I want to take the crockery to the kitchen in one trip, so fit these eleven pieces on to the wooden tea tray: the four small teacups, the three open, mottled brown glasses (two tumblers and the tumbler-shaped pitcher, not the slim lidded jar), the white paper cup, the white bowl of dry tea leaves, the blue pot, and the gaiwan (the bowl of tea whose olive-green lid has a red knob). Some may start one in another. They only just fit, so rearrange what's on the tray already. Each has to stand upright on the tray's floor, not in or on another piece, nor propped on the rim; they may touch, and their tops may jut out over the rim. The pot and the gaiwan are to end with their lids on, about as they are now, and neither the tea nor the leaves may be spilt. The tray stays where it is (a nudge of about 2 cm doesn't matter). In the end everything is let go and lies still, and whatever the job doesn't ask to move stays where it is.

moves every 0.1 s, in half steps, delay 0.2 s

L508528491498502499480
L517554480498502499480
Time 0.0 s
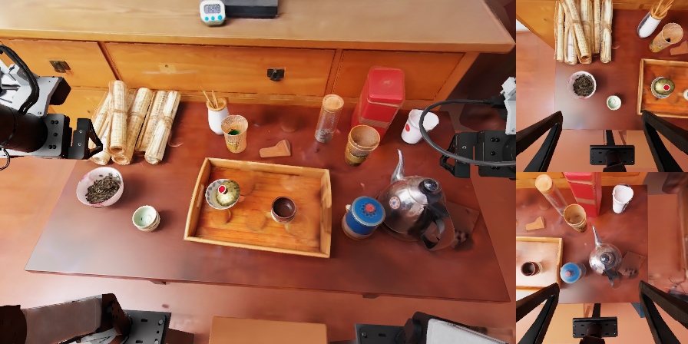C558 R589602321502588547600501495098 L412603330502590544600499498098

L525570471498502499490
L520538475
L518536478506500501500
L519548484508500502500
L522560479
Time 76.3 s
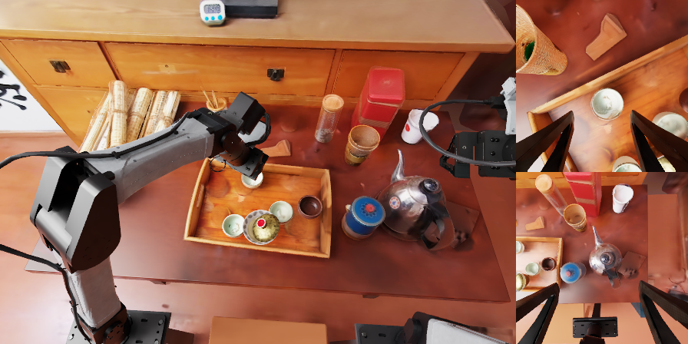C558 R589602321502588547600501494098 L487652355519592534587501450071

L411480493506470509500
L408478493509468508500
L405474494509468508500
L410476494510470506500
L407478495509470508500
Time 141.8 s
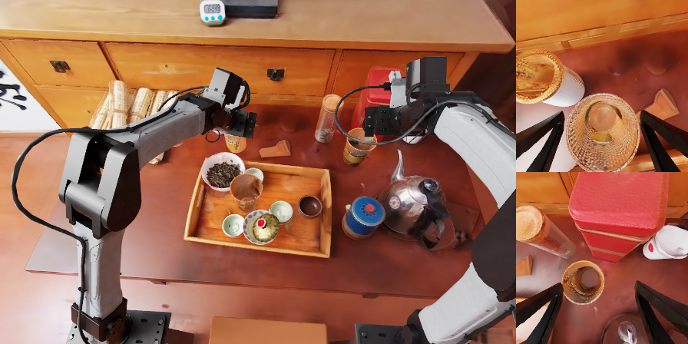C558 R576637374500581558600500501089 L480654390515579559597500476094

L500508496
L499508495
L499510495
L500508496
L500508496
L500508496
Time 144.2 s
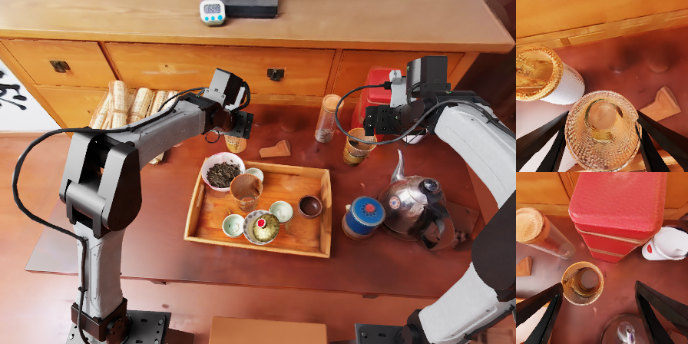C558 R576637374500581558600499501089 L480655389515580558597500475075

L500502500500500500490
L500500500500500500495
L500500500500500500495
L505454510507500497495
L513406522511500493505
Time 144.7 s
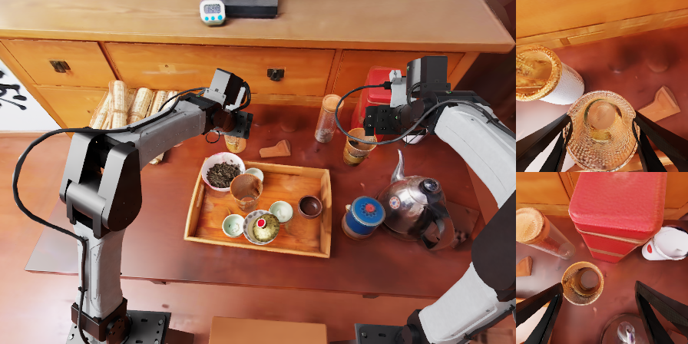C558 R576637374500581558600499501089 L480655389515580558597500475073

L510370518514502492500
L510348511517502492500
L499354486514504492500
L496350472513506494500
L491352453511508493500
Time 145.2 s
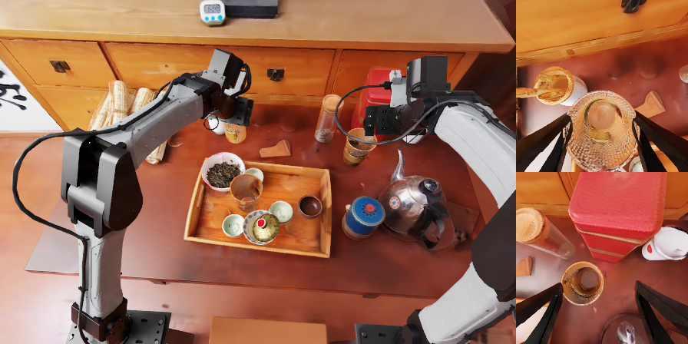C558 R576637374500581558600499501089 L480642390514581557597500475073

L491346445515510490500
L490364431517514492500
L488388420516516493500
L487424424510514495500
L485450421507516497500
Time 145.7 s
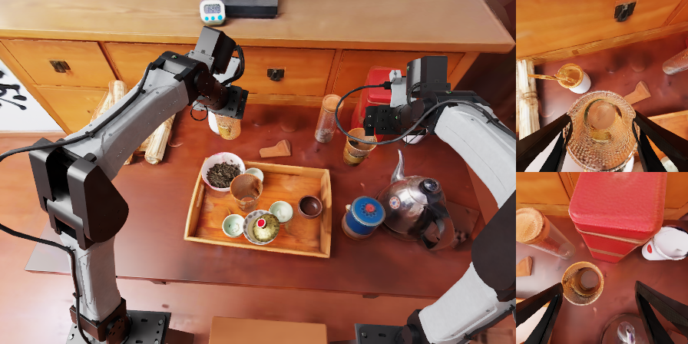C558 R576637374500581558600499501089 L477625379517581556596500471073

L482464414504516498500
L484464418505516499500
L485450416508516495500
L483446412510518495500
L483452420508516495500
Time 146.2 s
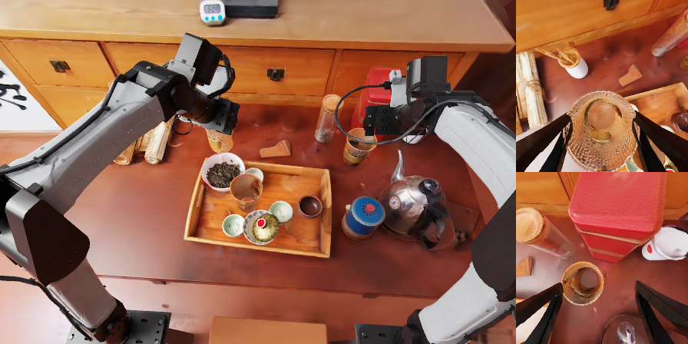C558 R576637374500581558600499501089 L474622364520583553593501463073

L484458415508518495500
L484468411507518497500
L485474416504516498500
L485484416505516496500
L483500417505516496500
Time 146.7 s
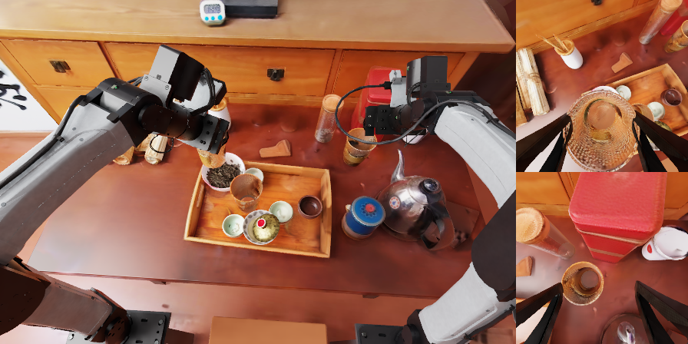C558 R576637374500581558600499501089 L471618348525582551589500455073

L485504432504514498500
L491516445507514497500
L492536448508514495500
L492536451504512498500
L493542454504510498500
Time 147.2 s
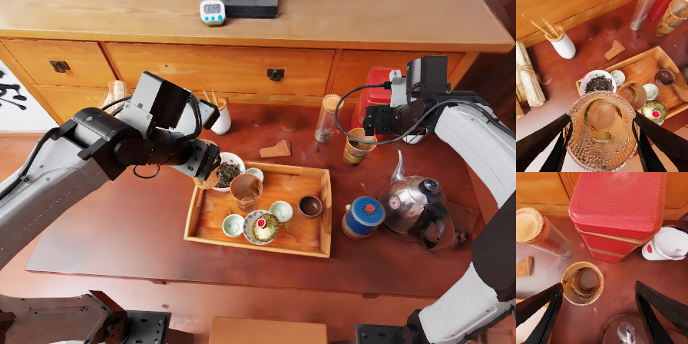C558 R576637374500581558600499501089 L468623337529582549586501449073

L495542462506510494500
L493544461505508496500
L494540471505506496500
L500532481506506494500
L499528486505504496500
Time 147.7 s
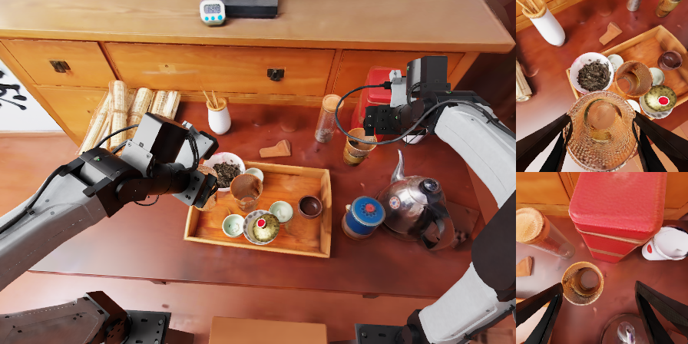C558 R576637374500581558600499501089 L467634330531582548584500445073

L500520488505504496500
L502512492505504496500
L503508495505504496500
L504508498505504496500
L505512499505504496500
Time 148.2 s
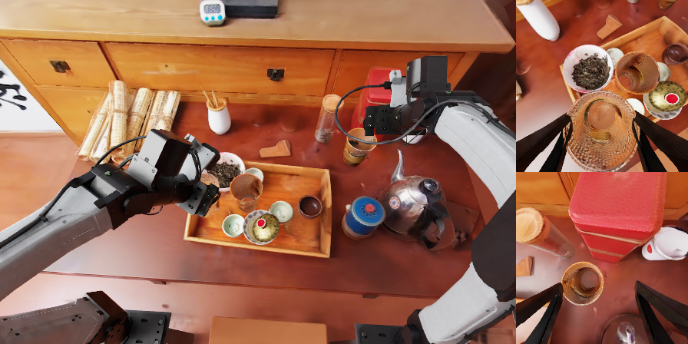C558 R576637374500581558600499501089 L467640330531582548584500445073

L505516499
L504520498
L503518495
L501512494
L501506494
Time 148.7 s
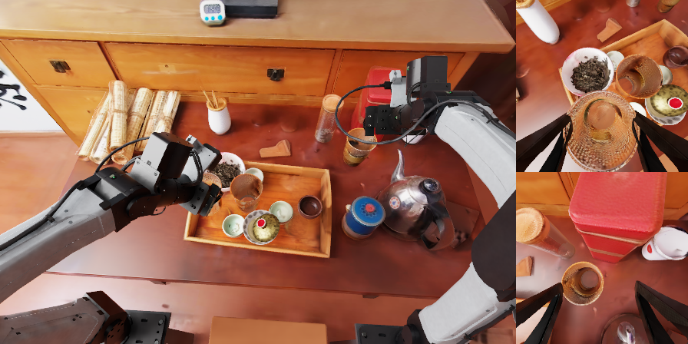C558 R576637374500581558600499501089 L468642331532581550583500445073

L501504494
L501504494
L501504494
L500502493
L500498496
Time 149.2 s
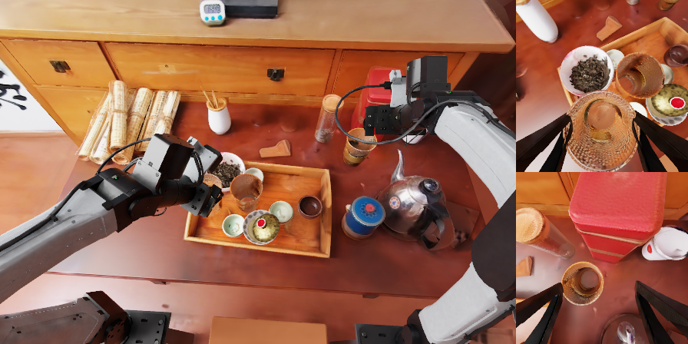C558 R576637374500581558600499501089 L468643331533581549583500444073

L501494498
L501492498
L501492498
L501492498
L500492500
L498492499
L500492500
L498492499
L498492499
L500492500
L498492499
L498492499
L498492499
L498492499
L498492499
L500492500
L500492500
L500496500
hold
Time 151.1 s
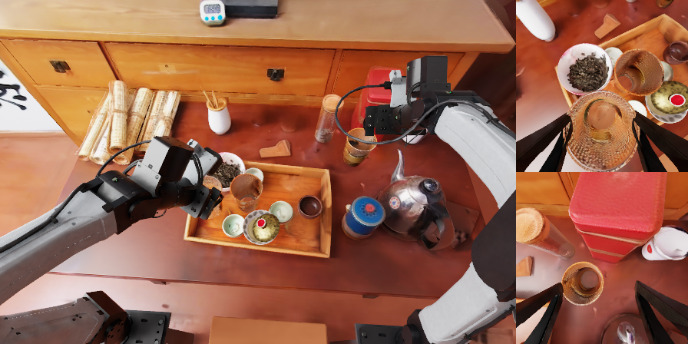C558 R576637374500581558600499501089 L468643330533581549582500443073

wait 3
L501508498
L502522497
L500530496
L500530496
L501520498
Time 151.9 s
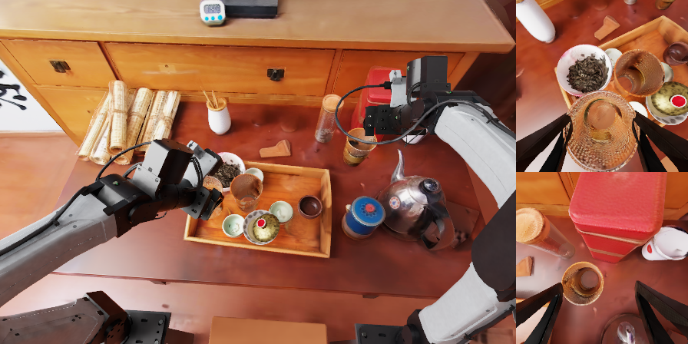C558 R576637374500581558600499501089 L468646330534580550582500443073

L501518498
L500522500
L498526499
L498528499
L499528502
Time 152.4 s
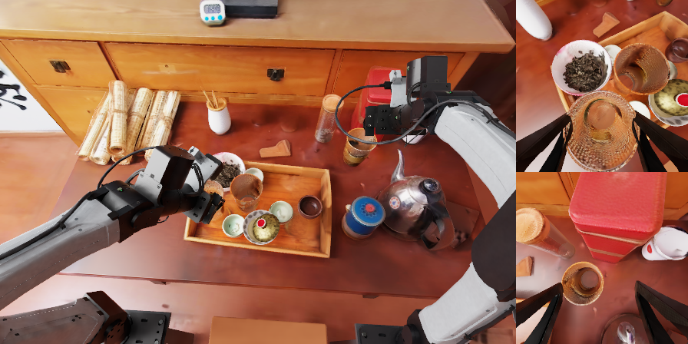C558 R576637374500581558600499501089 L468648330535579550582500443073

L501524503
L499522502495498504500
L498520499495498504500
L498518499495498504500
L498516499495498504500
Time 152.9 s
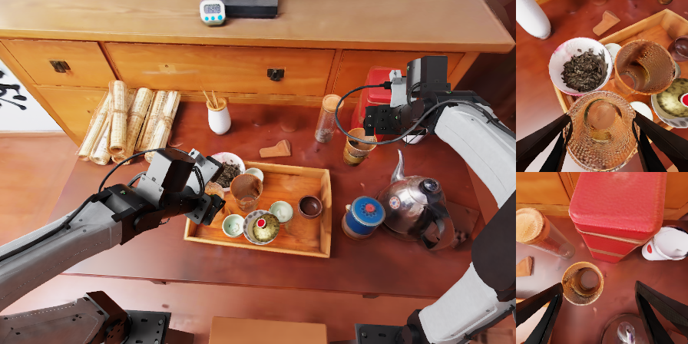C558 R576637374500581559600499501089 L469650330535579551582500443073

L499516502
L499516502
L497516501
L499514502
L499514502
L499514502
L499514502
L499514502
L499510502
L499504502
hold
L499500502500498500516
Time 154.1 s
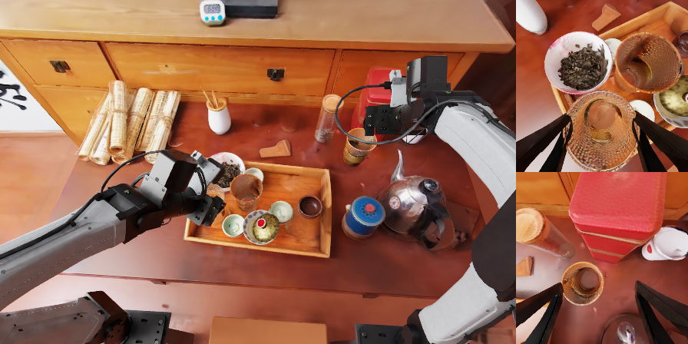C558 R576637374500581559600499501089 L469652329534580549582500443073

L500498500500498500516
L499500502500498500509
hold
hold
hold
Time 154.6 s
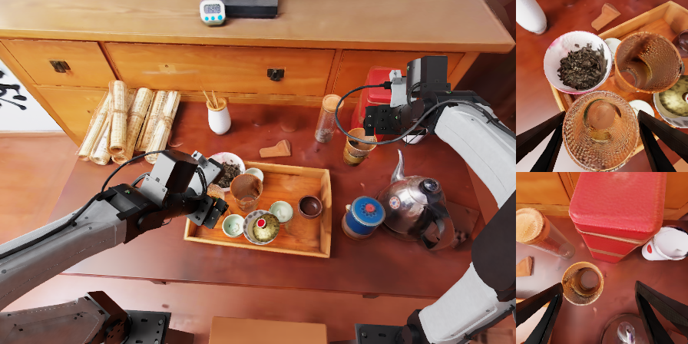C558 R576637374500581559600499501089 L469652329534580549582500443088

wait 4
R531468514503506502510 L505452510505500496500
R560436529506512501510 L512406519511500493500
R588416532506516501505 L509384520511500493500
R597430526500518500500 L502384513511498493500
R590474517492514502500 L479418504508494495500
R583500518489510503500 L463444503505488496500
R572514516487508502500 L455462501504486498500
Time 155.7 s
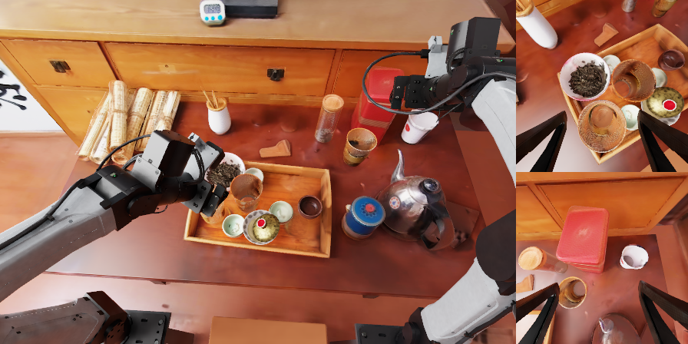C558 R591616378508576564599500488098 L470637331535579551582500443088

R574526521487508502500 L444468503504480498500
R577532528489508503500 L432472503504476498500
R570540526489508503500 L435478503504476498500
R559564534487506502500 L430490500503476499500
R549582542486506503500 L424508494500474500500
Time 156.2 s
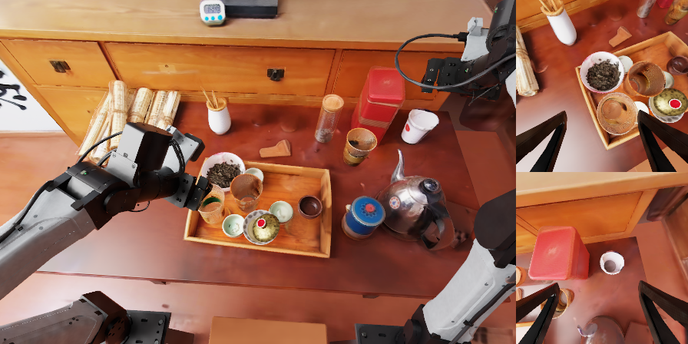C558 R608613382513577562598500479098 L458633332528578556589500455088

R536584536486504503500 L434516490497478501500
R534596537486504503500 L437524488495480501500
R531598542489506503500 L435524488495480501500
R529592545492508502500 L436524487495480501500
R524604533492508502500 L438524486495480501500
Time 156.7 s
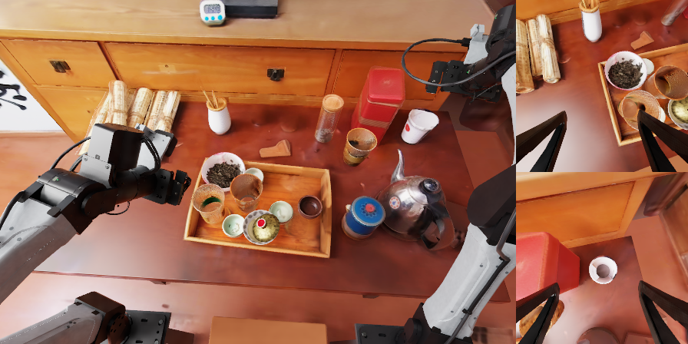C558 R614622390515579560597500476098 L445634333519578560595500470088

R520606524492506502500 L441526485495482501500
R515610509487506502500 L444526485495482501500
R513612498484506504500 L457520486496488500500
R513608498484506504500 L468516487496492500500
R510606499484504504500 L474516489496494500500
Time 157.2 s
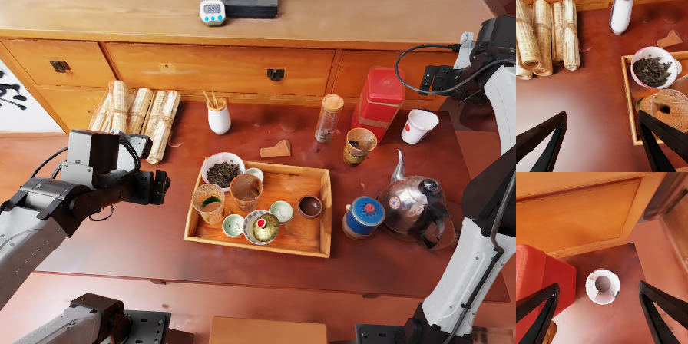C558 R616630396516576563597500474098 L434637333509579561599500484088

R512602500482504503500 L478516486497494501500
R511602497481504505500 L482516487
R509598496482504503500 L484514488497498501500
R511590497485504502500 L483512490498498499500
R509588496485504502500 L486512489498498499500
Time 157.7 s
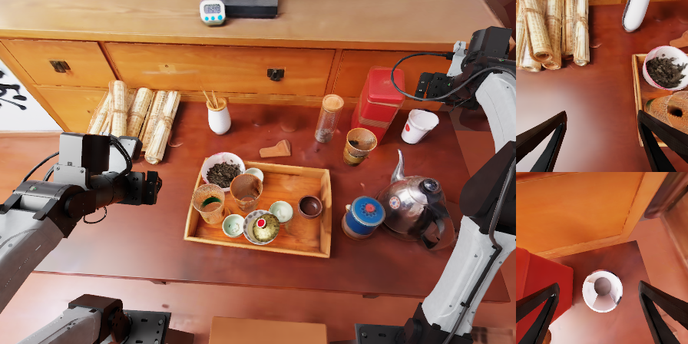C558 R617636398516577562597501474098 L429638332506580560600500490088

R508592495484504504500 L487512490
R507594492482504506500 L492510490498500499500
R506590490482504506500 L496508491
R506582490484504504500 L499508490
R506578487484502504500 L499508490
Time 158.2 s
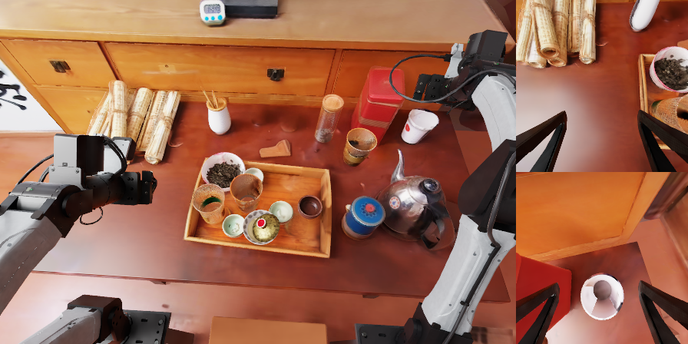C558 R617638400517576562596501474098 L427639332504580560600500494088

R506578487484502504500 L499508490
R506578487484502504500 L499508490
R506574490484502504500 L501508491
R506574490484502504500 L502506492
R506574490484502504500 L503502495
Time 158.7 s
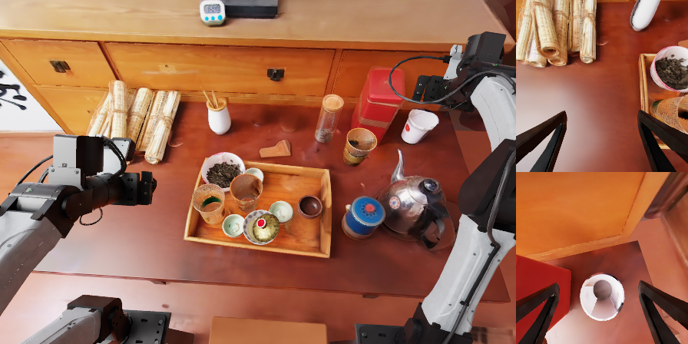C558 R617639399517576562596501474098 L426639332504580560600500494088

R506572490484502504500 L503502495
R506570490485502502500 L502502497
R506570490485502502500 L502502497
R507570488485502502500 L502502497
R506570490485502502500 L500502496
R506570490484504504500 L500502496
R507570488485504502500 L500502496
R506568490485502502500 L502502497
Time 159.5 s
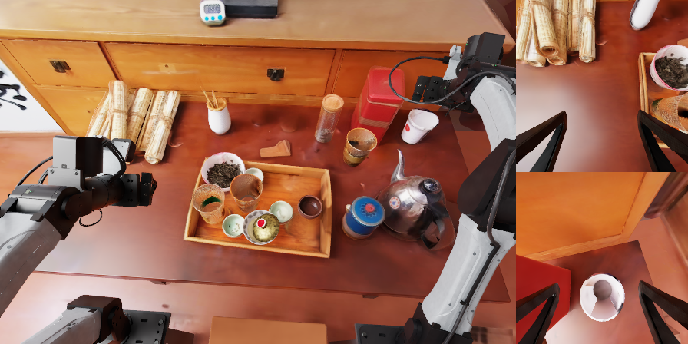C558 R617639400517577562596501474098 L426639332504580560600500493088

R507570488485502502500 L502504497
R505568489485502502500 L502504497
R505568489485502505500 L500504496
R505568489485502505500
R505568489485502502500
R505568489485502502500
R505570489485502502500
R505570489484502504500
R505568489484502504500
R506580483484502504500
R506594478484502504500
R506602478484502504500
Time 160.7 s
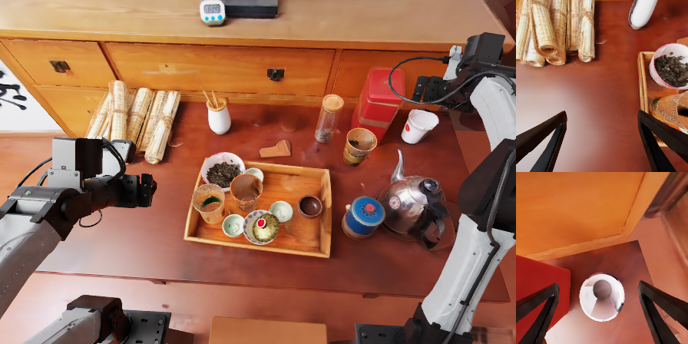C558 R617640400517577562596500473098 L427640331505580560600500493088

R505594480484502504500
R508570484486502503500
R508570484489502503500
R508574484489502503500
R505578480486502503500
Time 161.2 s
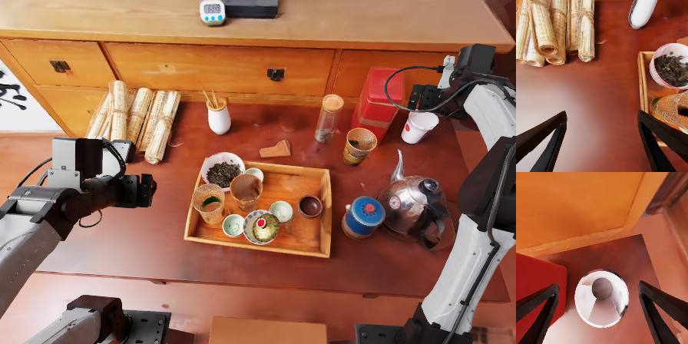C558 R617646399517577561596500473098 L427640331505580560600500493088

R506566483486502503500
R508564484486502503500
R507568485489502503500
R507572485489502503500
R507572481486502503500
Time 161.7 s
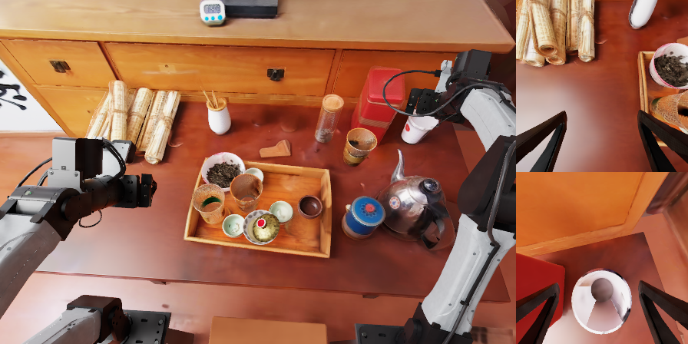C558 R617649399517577562596500473098 L427640331505580560600500493088

R505566480486502503500
R506562483486502503500
R507562481486502503500
R507560481486502503500
R507562481486502503500
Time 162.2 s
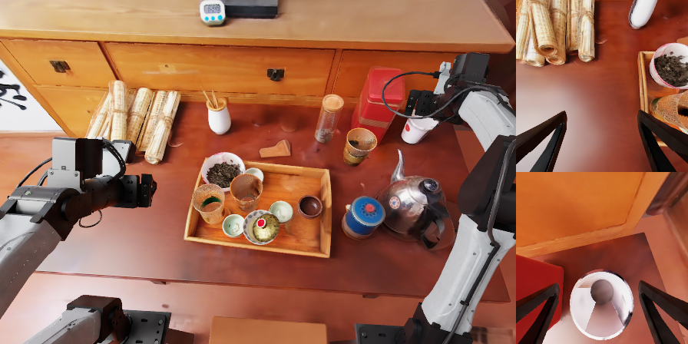C558 R617651399517577562596500473098 L427640331505580560600500493088

R506560483486502503500
R506560483486502503500
R507560481486502503500
R507560481486502503500
R506560483486502503500
R506560483486502503500
R506560483486502503500
R506560483486502503500
R506560483486502503500
R506558483486502503500
R504550486489502503500
R502530492492502502500
R500512496
R502508497
R501506498
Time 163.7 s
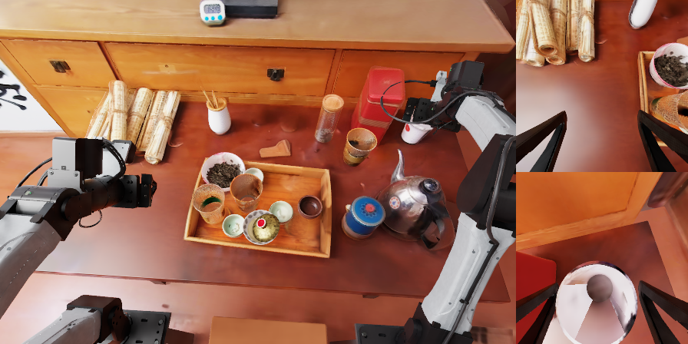C558 R618657397516580557596500473098 L427640331505580560600500493088

R501506498
R501506498
R501506498
R501506498
R501506498498500499495
R502504501500500500495
R500502500500500500494
R500502500500500500494
R500502500500500500494
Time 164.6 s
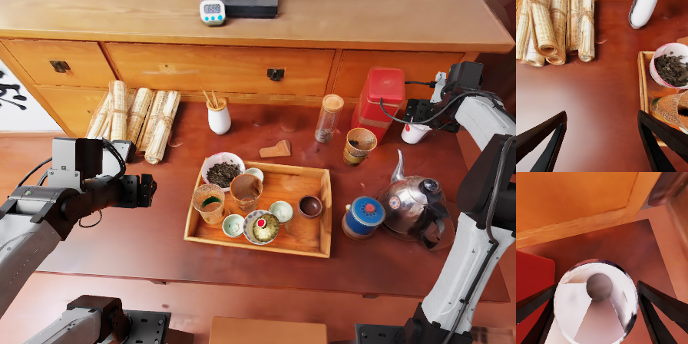C558 R618658397516581557596500473092 L427640331505580560600500493088

R500502500500500500494
R500502500500500500494
R502502501500500500494
R500502500500500500494
R500502500500500500494
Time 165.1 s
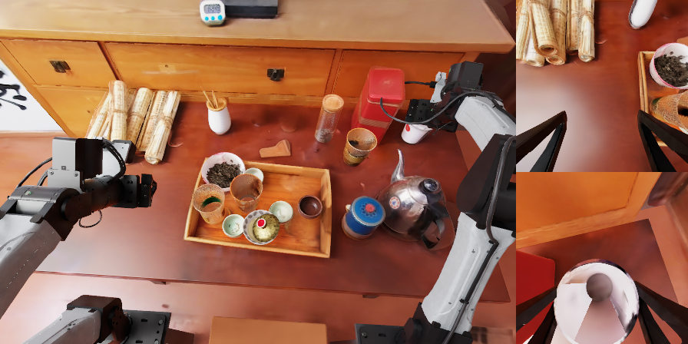C558 R618658397516581557596500473081 L427640331505580560600500493088

R500502500500500500495
R500502500500500500495
R504452509505500499507
R505402519512500496500
R502364513514498497500
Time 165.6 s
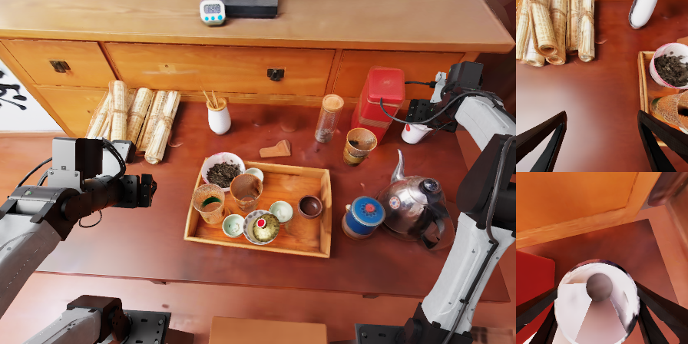C558 R618658397516581556596500472081 L427640331505580560600500493088

R497340505518496494500
R485342479514492497500
R475328461514488497500
R480340476520488494500
R470338468523484493500
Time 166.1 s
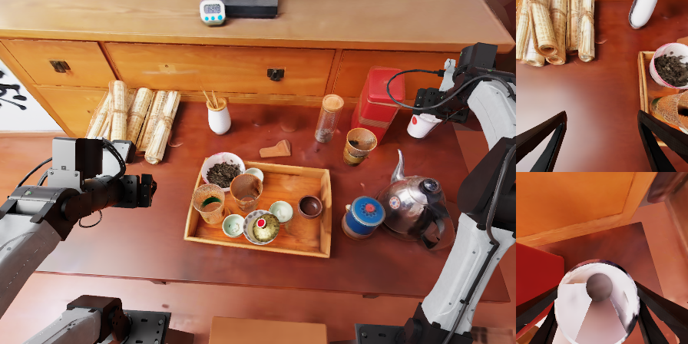C558 R616645392514585551596500473081 L427640331505580560600500493088

R455354447516478496500
R443374432511474497500
R437390431511472497500
R437410438508474498500
R432428438506474501500
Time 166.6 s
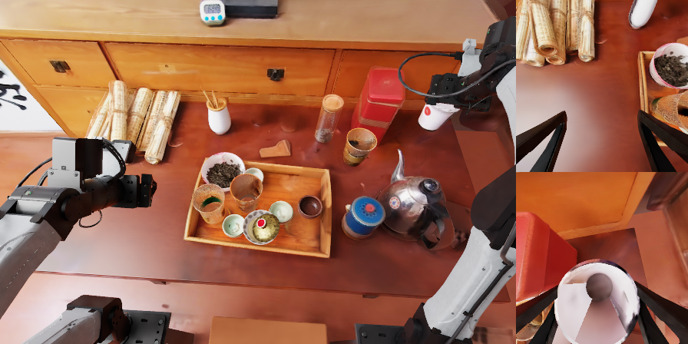C558 R612624382512582557598499480081 L427640331505580560600500493088

R425436438504472500500
R419438437504470500500
R412440437507468500500
R411448434509468501500
R410458433509466501500
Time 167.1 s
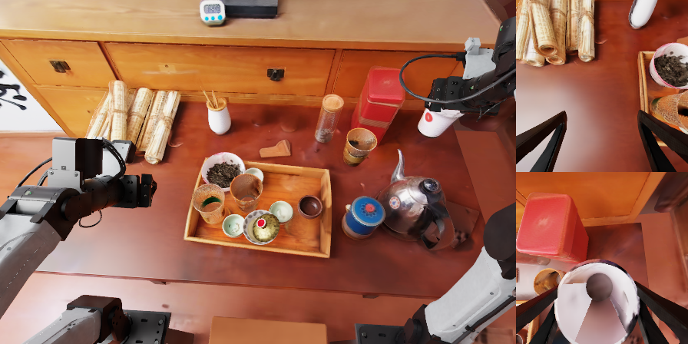C558 R602617370505583556600500491081 L427640331505580560600500493088

R408464435509466501500
R406466438509466501500
R406466443509468501500
R408468444511468502500
R407470441511468502500
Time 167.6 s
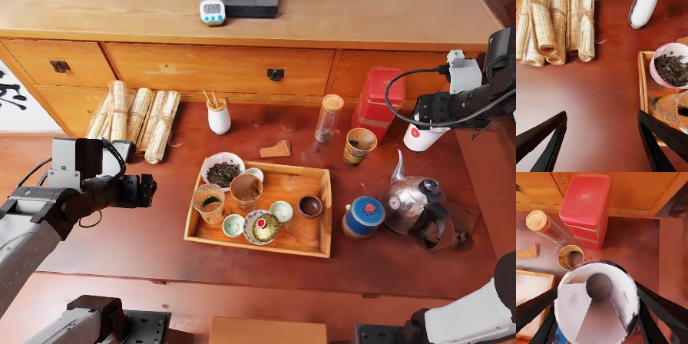C558 R588616358496583555600500507081 L427640331505580560600500493088

R409472442511470502500
R409474445511470502500
R409478445511470502500
R414480445509470501500
R412482444508470502500
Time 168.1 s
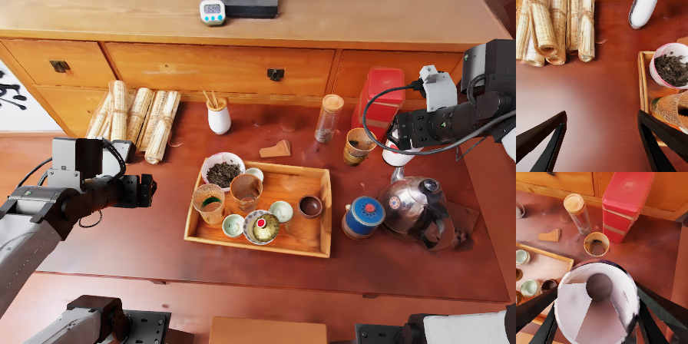C558 R572615347487583554597501522081 L427640331505580560600500493088

R415486444508472502500
R416490442508474502500
R418492443508476502500
R421492445508476502500
R427492446508480502500
